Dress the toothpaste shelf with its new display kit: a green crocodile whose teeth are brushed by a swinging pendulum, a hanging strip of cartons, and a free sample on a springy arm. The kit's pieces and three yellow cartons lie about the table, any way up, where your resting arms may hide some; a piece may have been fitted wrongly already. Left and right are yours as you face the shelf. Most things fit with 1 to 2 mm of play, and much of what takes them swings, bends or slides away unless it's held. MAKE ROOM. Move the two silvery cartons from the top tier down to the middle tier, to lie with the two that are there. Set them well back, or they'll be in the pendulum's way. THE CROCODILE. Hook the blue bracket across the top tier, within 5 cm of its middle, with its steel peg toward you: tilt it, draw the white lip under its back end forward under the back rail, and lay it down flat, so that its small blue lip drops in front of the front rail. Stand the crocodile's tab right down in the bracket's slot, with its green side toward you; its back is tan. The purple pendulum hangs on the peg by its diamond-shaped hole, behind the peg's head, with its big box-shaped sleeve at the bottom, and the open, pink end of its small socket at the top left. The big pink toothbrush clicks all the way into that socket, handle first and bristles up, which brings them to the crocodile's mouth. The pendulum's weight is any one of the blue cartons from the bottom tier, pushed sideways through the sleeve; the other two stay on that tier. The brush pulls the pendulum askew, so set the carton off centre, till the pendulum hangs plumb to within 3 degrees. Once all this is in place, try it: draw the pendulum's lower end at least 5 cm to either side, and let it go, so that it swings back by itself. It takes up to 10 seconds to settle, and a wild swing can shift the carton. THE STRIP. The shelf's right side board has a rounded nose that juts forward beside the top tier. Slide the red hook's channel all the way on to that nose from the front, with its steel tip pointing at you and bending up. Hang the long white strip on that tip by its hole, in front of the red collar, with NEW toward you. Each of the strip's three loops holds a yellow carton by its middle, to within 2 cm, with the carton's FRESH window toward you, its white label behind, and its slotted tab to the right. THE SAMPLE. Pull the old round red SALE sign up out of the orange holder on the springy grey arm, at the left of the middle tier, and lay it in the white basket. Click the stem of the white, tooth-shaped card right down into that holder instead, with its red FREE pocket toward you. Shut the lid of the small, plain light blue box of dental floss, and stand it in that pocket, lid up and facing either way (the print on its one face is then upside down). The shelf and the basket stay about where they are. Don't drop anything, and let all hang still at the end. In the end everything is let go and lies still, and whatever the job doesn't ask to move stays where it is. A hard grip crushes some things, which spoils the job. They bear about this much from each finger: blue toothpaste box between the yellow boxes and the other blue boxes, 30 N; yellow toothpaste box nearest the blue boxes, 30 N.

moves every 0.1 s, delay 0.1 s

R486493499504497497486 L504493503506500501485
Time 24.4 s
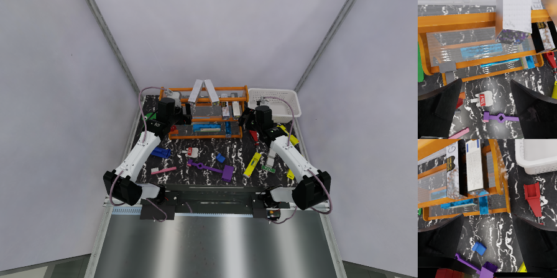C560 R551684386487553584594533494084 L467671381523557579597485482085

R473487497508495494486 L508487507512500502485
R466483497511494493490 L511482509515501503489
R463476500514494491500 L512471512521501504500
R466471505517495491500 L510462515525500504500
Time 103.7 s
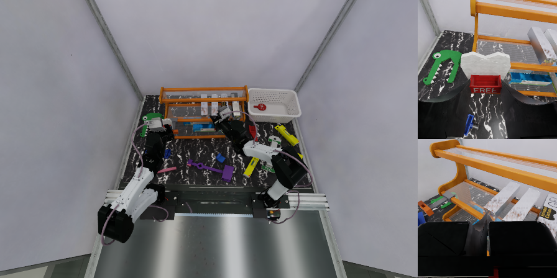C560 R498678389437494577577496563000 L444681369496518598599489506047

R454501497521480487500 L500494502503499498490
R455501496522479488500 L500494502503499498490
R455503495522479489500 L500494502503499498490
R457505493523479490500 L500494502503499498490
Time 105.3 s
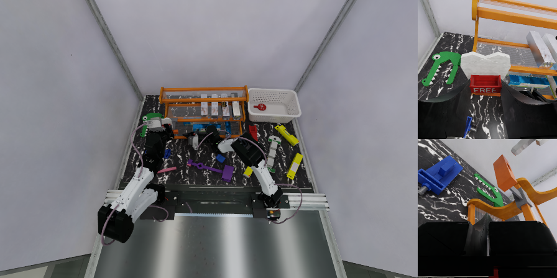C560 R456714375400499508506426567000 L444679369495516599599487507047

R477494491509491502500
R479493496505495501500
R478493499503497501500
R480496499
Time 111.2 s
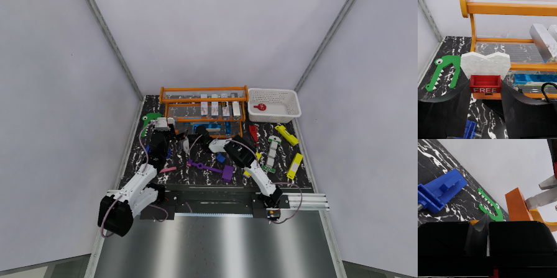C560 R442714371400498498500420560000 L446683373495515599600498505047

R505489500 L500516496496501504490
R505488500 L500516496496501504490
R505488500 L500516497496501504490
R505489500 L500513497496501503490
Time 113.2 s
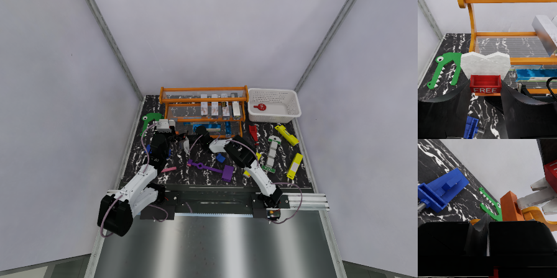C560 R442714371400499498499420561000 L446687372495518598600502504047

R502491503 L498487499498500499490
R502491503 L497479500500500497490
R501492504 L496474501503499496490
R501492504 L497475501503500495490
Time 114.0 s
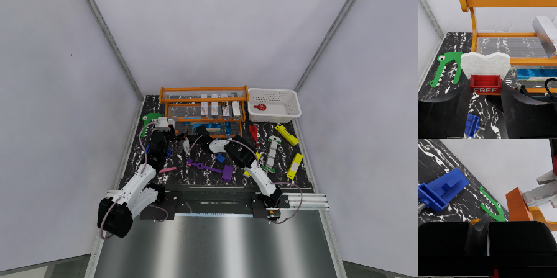C560 R442714371400499498499420561000 L445684371495520598600501505047

R500495506501500502500 L495478499503500485490
R500495506 L498481500503501488490
R500495505 L501484500502501491490
R500495505 L502484501503502493490
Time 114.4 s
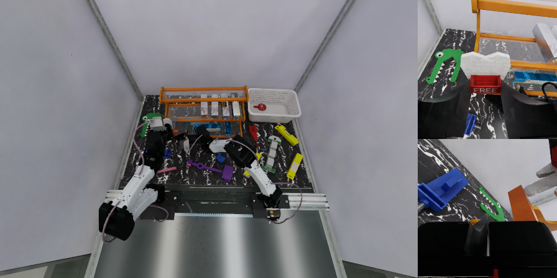C560 R442714371400499498500421561000 L443682370494521598599492508047

R500496504 L502483501503501495490
R500496504 L502483501503501495490
R500496504 L502483501503501496490
R500496504 L501483501503501496490
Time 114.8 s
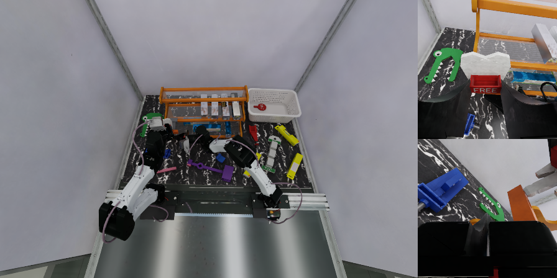C560 R443714371400499498500421561000 L443683370495521598599490507047

R500496504 L501483501504501496490
R500496504 L501483501504501496490
R499498503 L501483501503501496490
L501483501504501496490
R499502499 L501483501504501496490
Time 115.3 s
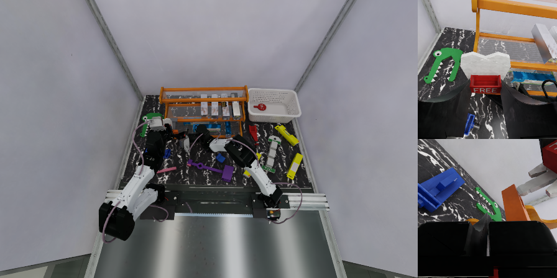C560 R443712373400498499501420560000 L443682370495521598599490507047

R499503499 L502483501504501496490
R500504499 L501483501504501496490
R500504499 L501483501504501496490
R500504499 L501483501503501496490
R499504499 L501483501503501496490
R499504499 L501483501504501496490
R499504499 L501483501504501496490
R499504499 L501483501504501496490
R499504498 L501483501504501496490
R500504499 L502483501504501496490
R500505499 L501483501504501496490
R500505499 L501484501504501496490
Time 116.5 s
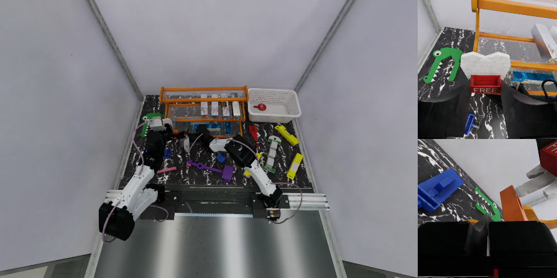C560 R443712373400497499502420560000 L443682370495521598599490507047

R500505499 L501484501503501497490
R500505499 L500484501503501497490
R500505499 L500484501503501497490
R500504498 L500484501504500497490
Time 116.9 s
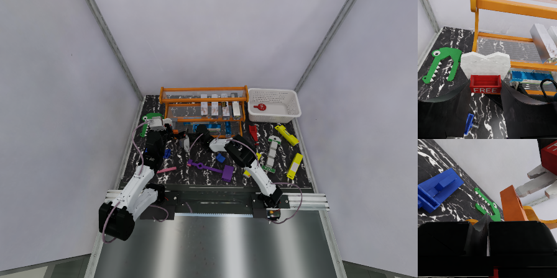C560 R443712373400497499502420560000 L443682370496521598599489507047

R500503499 L500484501504500497490
L500484501504500497490
L500484501504500497490
L500484502504500497490
L500484502504500497490
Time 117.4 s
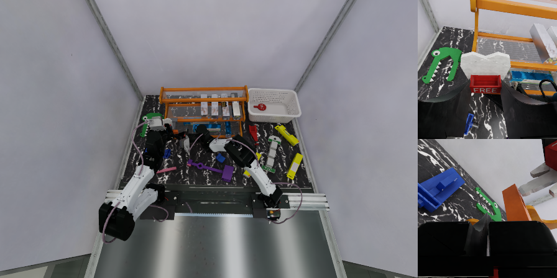C560 R443713373400497499501420560000 L443682370496521598599489507047

L500486501504500498490
L499489501503500498490
L499489501503500498490
L499490501503500498490
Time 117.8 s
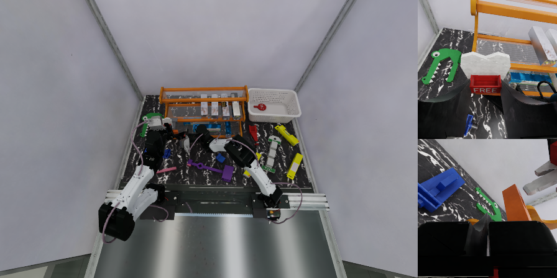C560 R443713373400497498501420560000 L444681370496520598599488507047

L499490501502500498490
L499490501
L499490501503500498490
L500490501
L500490501
L499490501
L499490501
L500490501
L499491501
L499491501
L500492502
L500493503503501499490
L500495503503501500490
L500497503503501500490
L500500503503501500490
L501504502
L501509502
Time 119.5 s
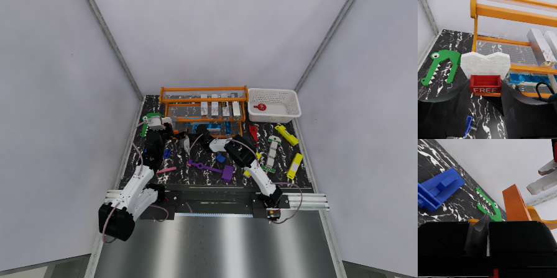C560 R443713373400497498501420560000 L444680371497519598599487506047

L501512501
L502512501
L502511501
L500508503
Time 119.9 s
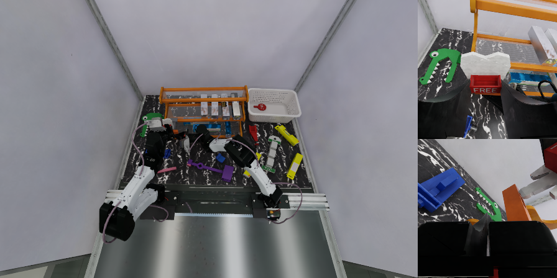C560 R443713373400497498501420560000 L444683371497519598599487506047

L498508505
L497509507
L498510507
L499510503498501503490
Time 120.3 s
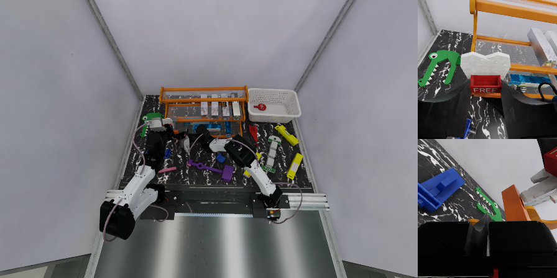C560 R443713373400497498501420560000 L444683372497517598599487506047

L500510500498502505490
L500509497498502507490
L499508496498502508490
R499500496 L499508495498501509490
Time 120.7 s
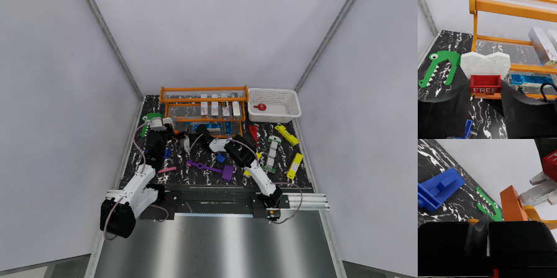C560 R443713373400497498501420560000 L444683372497517598599489505047

R498499493500499499500 L498508494498501508490
R498499493 L498510495497501507490
R499498494 L501511497497501507490
R500497494 L504511499497500507490
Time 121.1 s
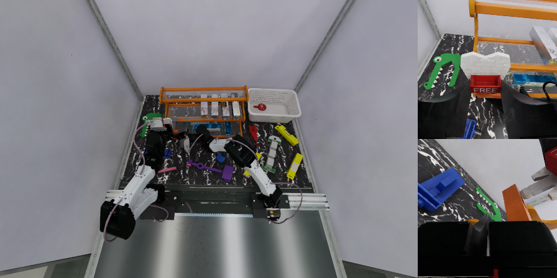C560 R443713373400497498501420560000 L443683372497516599600493505047

R500496493 L507512500497501507490
R501495492 L508512501497500507490
R501493492 L506511501498500506490
R500491493 L503508501499499504490
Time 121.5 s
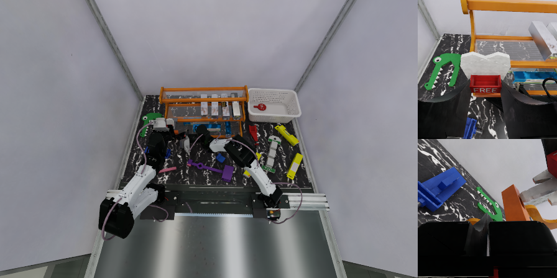C560 R443714372400498498501420560000 L446684372498517598600498503047

R499489494 L500505501499499503490
R499488494 L499505500
R499487494 L499506500
R499488494 L499506500
R499488494 L498506500
R499487494 L499506500
R499488494 L499506500
R499487494 L499506500
R499488494 L499506500
R499488494 L499506500
R499487494 L499505500
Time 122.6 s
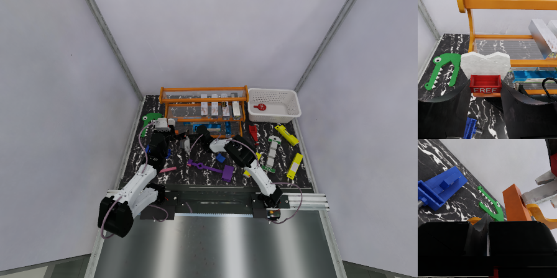C560 R443715372400498498500421561000 L446684372497518598600499503047

R499487494 L498504500
R499488494 L498503500
R499487494 L498503500
R499487494 L499503500
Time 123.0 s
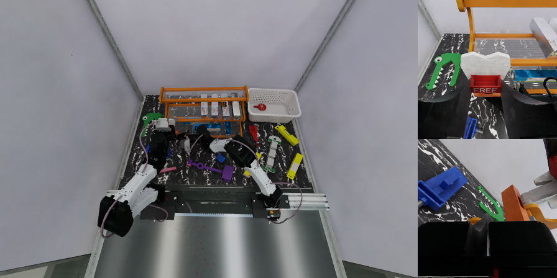C560 R443715372400498498500421561000 L446685372497518598600500503047

R499488494 L499503500
R499488494 L498503500
R499488494 L499503500
R499488494 L499503499
R499487494 L499503500
R499487494 L499503499
R499486496 L499503499
R499486498 L499503499
R500488499 L499503499
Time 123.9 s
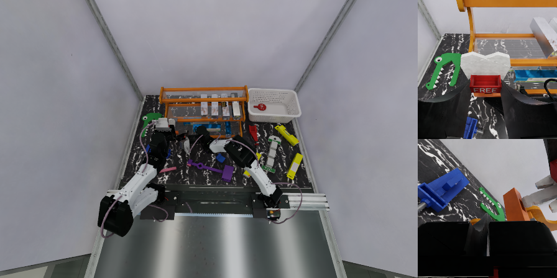C560 R443715371400499498500421561000 L446685372497518598600501503047

R500488499 L499503499
R500488499 L499502500
R500488499
R500488499
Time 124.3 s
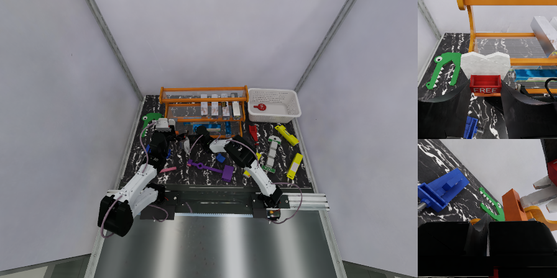C560 R443714371400499498499421561000 L446686372496518598600501503047

R499489499
R499492499
R499498499
R500502499
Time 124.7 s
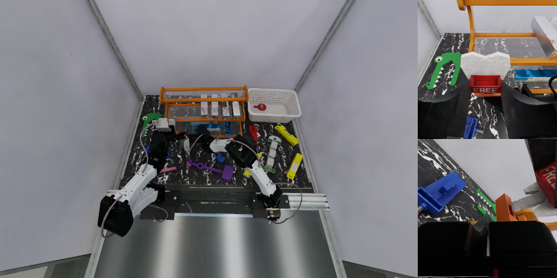C560 R443711370400498498500420560000 L446685372496518598600501503047

R500502500
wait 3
R501502504 L500496499
R503504507 L500492498498500501490
R503504508 L499487498499500500490
R503504509 L497483499
R501504507 L497480499501499498490
R501505508 L498479500
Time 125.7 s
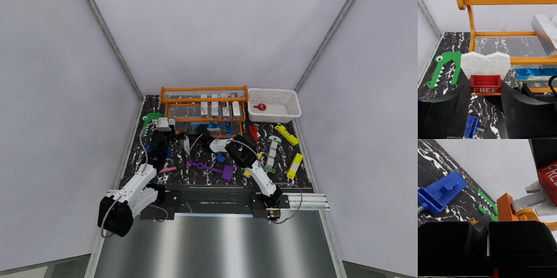C560 R443711370400498498500420560000 L446685372496520598600502503047

R502505508 L498481500502500498490
R502506510501500500500 L496482498502499492490
R502507511 L495482496502498487490
R502507512 L496483496502498485490
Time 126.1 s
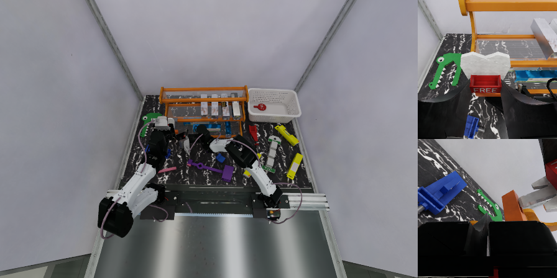C560 R443711370400498497500420560000 L445683372495519598600500505047

R501507511 L499484497502500488490
R501507510 L502484499502501491490
R500507509 L504484500503502493490
R500507509 L504484500503502494490
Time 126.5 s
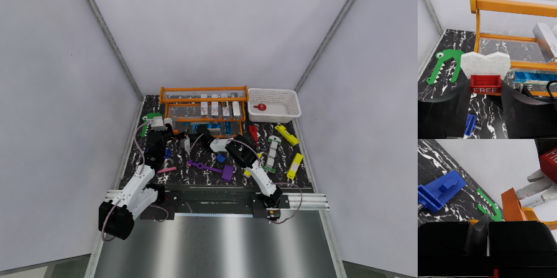C560 R443711371400498498500420560000 L443682371494521598599493508047

R500507509 L504484500503502495490
R500507509 L504484500503502495490
R500507509 L503484500503502496490
R500508508 L503484500503502496490
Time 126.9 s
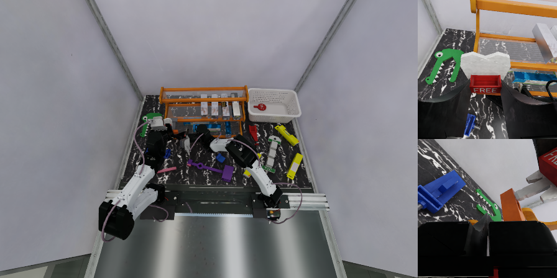C560 R443710371400498497500420560000 L443682371494521598599492508047

R500512505 L503484500503502496490
R500512502 L503484500503502496490
R499507499 L503484500503502496490
L503485500503501496490
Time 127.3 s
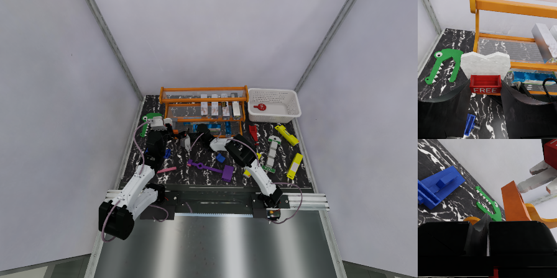C560 R444713373400498498500420560000 L444682371495521598599492507047

L502488500502501497490
L501494500
hold
hold
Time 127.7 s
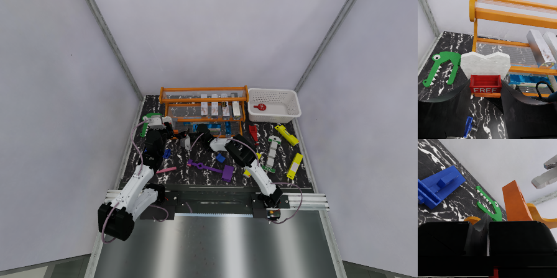C560 R444713373400498498500420560000 L444679371496519598599489506047

hold
L500498501
L500498501
hold
